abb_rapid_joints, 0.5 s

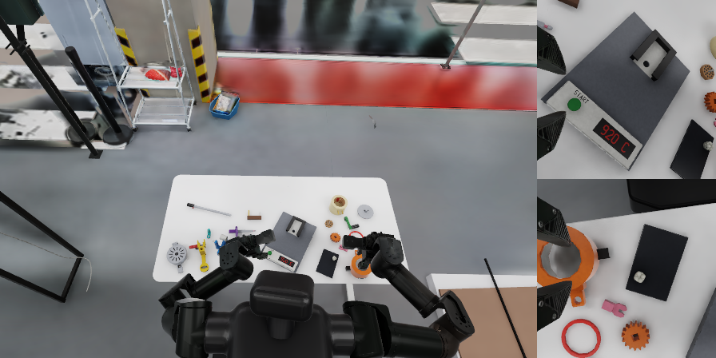R joints 2 -72 11 -128 19 45 79, 347 -377 113, 6 4 -100, 99 -11 6, 42. L joints -22 28 -48 -129 -40 75 -70, 397 43 94, 29 -40 -87, -94 -29 -18, 45. Camera -109 45 1399, 56 -1 -83, 2 -100 2
T_ROB_R: MoveAbsJ [2.3,-71.5,10.5,-127.8,18.8,44.7,79.0], vmax, fine, tool0;
T_ROB_R: g_MoveTo 42.2;
T_ROB_L: MoveAbsJ [-22.1,27.9,-48.3,-128.6,-40.1,75.4,-69.6], vmax, fine, tool0;
T_ROB_L: g_MoveTo 44.9;

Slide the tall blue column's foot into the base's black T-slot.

T_ROB_R: MoveAbsJ [11.6,-80.5,7.7,-135.7,23.1,46.6,81.8], vmax, fine, tool0;
T_ROB_R: g_MoveTo 42.1;
T_ROB_L: MoveAbsJ [9.1,23.4,-28.2,-137.8,-33.5,62.6,-51.8], vmax, fine, tool0;
T_ROB_L: g_MoveTo 45.4;
